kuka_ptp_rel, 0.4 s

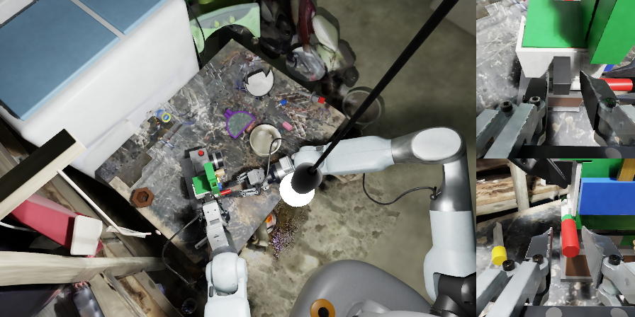R joints -126 -36 65 92 97 22 -19, 636 -147 110, 63 73 -27, 76 -65 0, 25. L joints 124 70 -86 -87 -126 14 -14, 667 -98 140, 60 -51 -62, -65 -76 0, 27. Camera 483 17 1099, 17 -28 -94, -85 -53 0

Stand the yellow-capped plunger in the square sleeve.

R: PTP_REL {A1 4.76, A2 5.85, A3 -2.57, A4 3.37, A5 -3.41, A6 -2.65, A7 -2.79}
R: GRIP(25.8)
L: PTP_REL {A1 -3.45, A2 -4.03, A3 -0.16, A4 -5.06, A5 -0.61, A6 1.22, A7 -0.80}
L: GRIP(27.0)
